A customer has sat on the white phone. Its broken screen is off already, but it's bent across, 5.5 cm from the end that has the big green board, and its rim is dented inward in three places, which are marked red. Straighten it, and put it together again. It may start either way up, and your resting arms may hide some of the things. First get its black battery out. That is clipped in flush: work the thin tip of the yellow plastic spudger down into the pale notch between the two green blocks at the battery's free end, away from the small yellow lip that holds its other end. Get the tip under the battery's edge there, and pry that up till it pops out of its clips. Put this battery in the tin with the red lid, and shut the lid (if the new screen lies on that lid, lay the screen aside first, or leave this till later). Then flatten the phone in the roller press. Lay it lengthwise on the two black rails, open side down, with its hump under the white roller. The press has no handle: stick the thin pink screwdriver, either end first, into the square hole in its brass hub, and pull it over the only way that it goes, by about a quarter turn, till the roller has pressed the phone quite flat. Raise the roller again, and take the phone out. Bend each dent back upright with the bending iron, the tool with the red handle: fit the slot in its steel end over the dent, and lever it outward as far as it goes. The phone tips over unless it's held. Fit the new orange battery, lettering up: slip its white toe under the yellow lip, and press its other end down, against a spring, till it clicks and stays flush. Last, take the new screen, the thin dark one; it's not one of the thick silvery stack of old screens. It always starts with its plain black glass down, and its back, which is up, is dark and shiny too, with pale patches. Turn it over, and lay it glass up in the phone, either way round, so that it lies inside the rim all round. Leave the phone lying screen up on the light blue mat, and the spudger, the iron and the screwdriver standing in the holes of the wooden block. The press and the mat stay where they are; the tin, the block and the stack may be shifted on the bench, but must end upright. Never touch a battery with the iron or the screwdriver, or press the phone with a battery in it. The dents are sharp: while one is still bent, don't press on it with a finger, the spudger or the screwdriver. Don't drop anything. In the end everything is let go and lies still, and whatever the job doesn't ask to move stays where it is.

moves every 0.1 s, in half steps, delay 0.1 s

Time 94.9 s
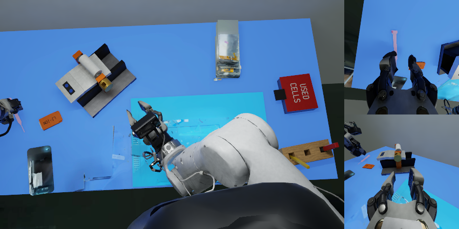C575 R475721316437506578578500563035e534641271 L383737316498595530585486550029e399646226

L487504496492502511500
L488504498492502511500
L488502498494502511500
L487502496494500511500
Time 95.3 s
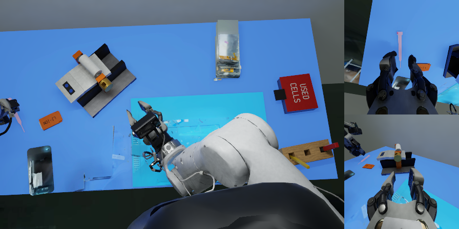C575 R475721316437506578578500563035e534641271 L380737315492596525587494550029e400646228

L492502497495500505500
hold
hold
hold
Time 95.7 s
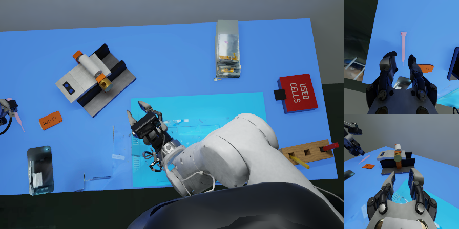C575 R475721316437506578578500563035e534641271 L378738315489597523587498550029e400646229

hold
L499512504502502502500
L499526508
L499532508
L497528506
